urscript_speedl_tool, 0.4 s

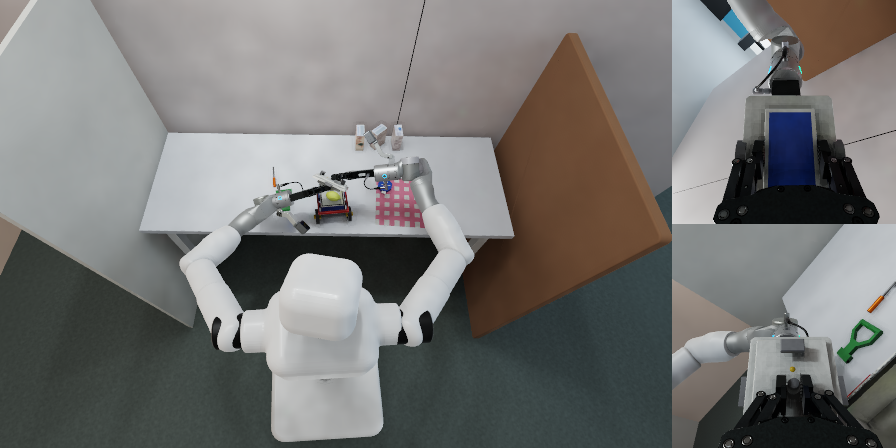R 3 1021 718, -98 19 0, 15 75 64, 13. L -19 1048 693, 95 -29 14, 14 76 63, 48. Camera 1245, 1 89 46, 100 -1 0

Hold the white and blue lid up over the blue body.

speedl(in_tool([0.007, -0.002, -0.005, 0.00, 0.01, -0.01]), a=5) # right
rq_move(157) # right
speedl(in_tool([-0.001, 0.001, -0.003, 0.00, 0.00, 0.00]), a=5) # left
rq_move(242) # left
